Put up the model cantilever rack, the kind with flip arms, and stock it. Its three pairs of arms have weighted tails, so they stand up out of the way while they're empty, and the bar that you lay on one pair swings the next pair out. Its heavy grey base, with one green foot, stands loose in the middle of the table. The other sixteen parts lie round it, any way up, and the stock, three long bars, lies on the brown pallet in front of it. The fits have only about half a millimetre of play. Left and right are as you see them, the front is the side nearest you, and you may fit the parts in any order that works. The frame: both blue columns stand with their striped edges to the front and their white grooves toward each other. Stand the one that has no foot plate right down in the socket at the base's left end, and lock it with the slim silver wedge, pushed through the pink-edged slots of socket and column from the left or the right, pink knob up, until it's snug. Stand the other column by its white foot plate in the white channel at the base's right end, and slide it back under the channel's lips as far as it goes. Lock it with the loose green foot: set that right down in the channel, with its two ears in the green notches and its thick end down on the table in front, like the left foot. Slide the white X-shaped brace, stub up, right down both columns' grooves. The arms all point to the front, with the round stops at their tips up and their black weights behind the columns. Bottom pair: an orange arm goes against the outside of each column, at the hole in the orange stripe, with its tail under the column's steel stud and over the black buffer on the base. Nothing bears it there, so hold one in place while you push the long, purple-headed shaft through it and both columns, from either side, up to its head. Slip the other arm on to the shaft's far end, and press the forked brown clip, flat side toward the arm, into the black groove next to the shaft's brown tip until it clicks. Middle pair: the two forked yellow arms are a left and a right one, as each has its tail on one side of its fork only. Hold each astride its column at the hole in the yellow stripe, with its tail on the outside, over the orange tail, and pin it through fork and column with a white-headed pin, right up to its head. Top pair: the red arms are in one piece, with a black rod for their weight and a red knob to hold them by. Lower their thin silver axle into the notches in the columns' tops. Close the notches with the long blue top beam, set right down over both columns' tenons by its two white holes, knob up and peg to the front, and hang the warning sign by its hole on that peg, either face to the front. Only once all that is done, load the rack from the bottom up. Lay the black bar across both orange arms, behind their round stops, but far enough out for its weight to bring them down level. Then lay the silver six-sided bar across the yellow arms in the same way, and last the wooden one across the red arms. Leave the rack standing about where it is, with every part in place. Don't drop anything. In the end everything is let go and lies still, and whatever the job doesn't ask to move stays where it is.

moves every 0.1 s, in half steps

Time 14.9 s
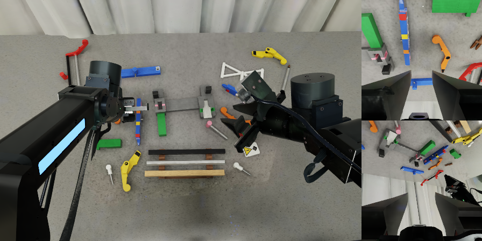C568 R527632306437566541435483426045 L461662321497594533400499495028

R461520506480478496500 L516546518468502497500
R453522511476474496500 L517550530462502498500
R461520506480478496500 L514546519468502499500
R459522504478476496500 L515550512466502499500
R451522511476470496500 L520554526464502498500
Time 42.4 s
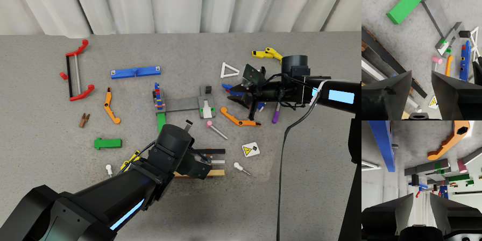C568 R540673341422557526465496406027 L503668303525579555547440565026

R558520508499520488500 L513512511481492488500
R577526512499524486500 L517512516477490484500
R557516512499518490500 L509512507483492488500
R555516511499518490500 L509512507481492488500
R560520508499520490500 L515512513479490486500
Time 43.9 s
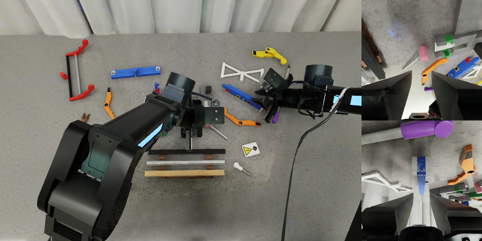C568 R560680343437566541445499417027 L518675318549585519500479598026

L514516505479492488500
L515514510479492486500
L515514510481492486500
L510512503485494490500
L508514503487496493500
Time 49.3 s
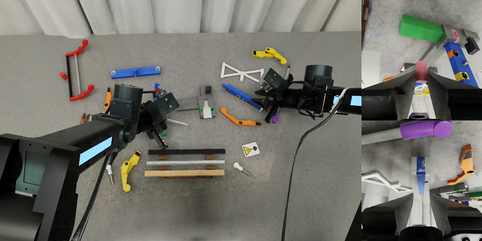C568 R560680342437566541445499417027 L489671321543580542448484584015

L456500518503490492490
L448508521501488490490
L429518525499484490490
L452512517501490492490
L456508520499492490490
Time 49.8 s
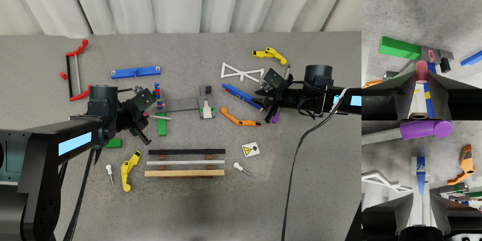C568 R560680342437566541445499417027 L476675325543578546438488578015

L449510525497488488490
L437516526495484487490
L454514516495490491490
L466510515495490489490
L472510515495490489490
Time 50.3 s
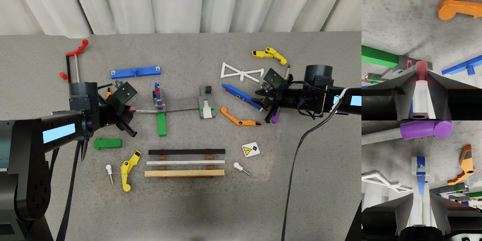C568 R560680343437566541445499417027 L465678330543576548430495571015

L470510515495490489490
L477508512495492491490
L481506508495492491490
L487504505497494494490
L491506505497496494490
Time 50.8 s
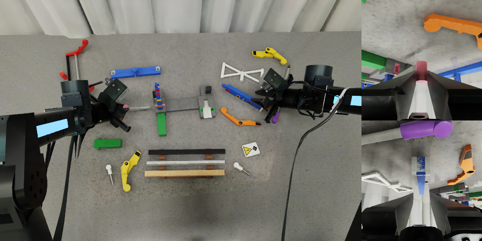C568 R560680343437566541445499417027 L460680332544576548425502566015

L495508510497496494490
L495510510497494494490
L497510510497494494490
L497506508498494496490
L498502504
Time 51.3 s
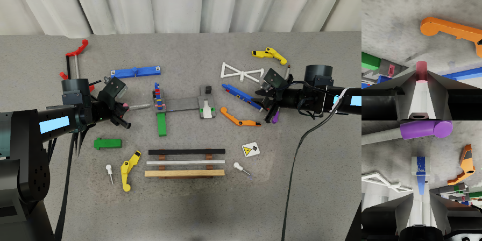C568 R560680343437566541445499417027 L460682334544576547422506563015

hold
hold
hold
hold
hold
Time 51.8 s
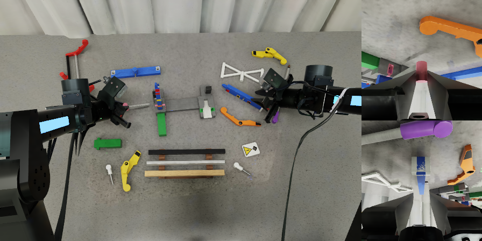C568 R560680343437566541445499417027 L460682335544576548422506562015

hold
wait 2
L508508499500504500490
L516516498500506500490
L518516500500508500490
L518510504502508500490
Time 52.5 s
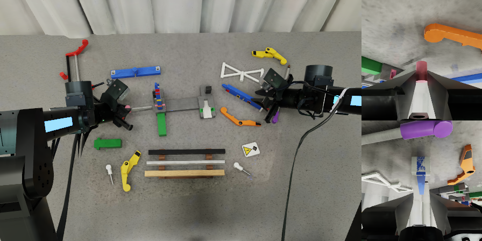C568 R560680343437566541445499417027 L461685334546576546424507564015

L512508505502506500490
L512508503502506502490
L514504503
L514498505
L514498505
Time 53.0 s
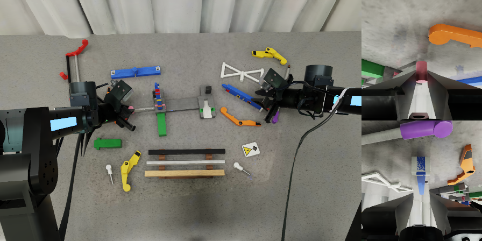C568 R560680343437566541445499417027 L463686334546576545425506566015

L516498506
L520498504
L526496503
L528496501
L526498499
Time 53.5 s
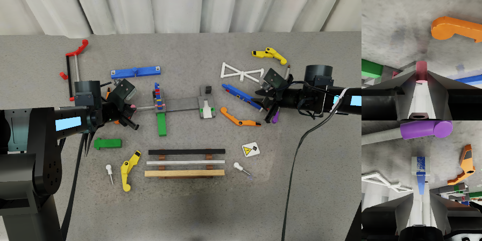C568 R560680343437566541445499417027 L465687335544576547424504565015

L528496499
L528496499
L522496498
L516496498
L514496497
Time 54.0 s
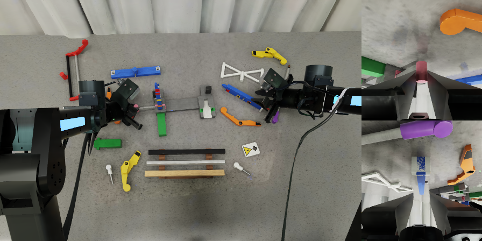C568 R560680343437566541445499417027 L467687335544577547424504565015

L514496497
L514498497
L512498497
L510498497
L508498497
L508498497
L508498497
L508498497
L506498497
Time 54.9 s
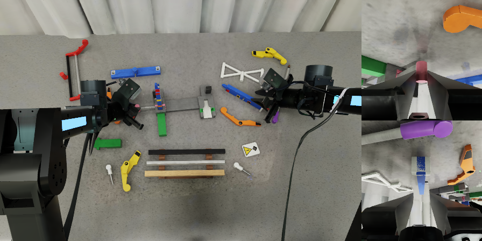C568 R560680343437566541445499417027 L468686336545577546425504566015

L504498496
L504498498
L504498498
L504498498
hold
L502498500
L502498500
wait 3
L506498501500498498490
L512500501
L516500502500496500490
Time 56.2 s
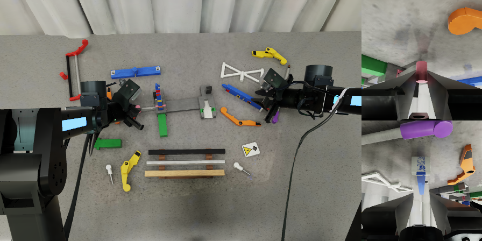C568 R560680343437566541445499417027 L469687335546576546424506565015

L520498504
L520498504504496502490
L518496506504496504490
L511496509504496504490
L507496511503496506490
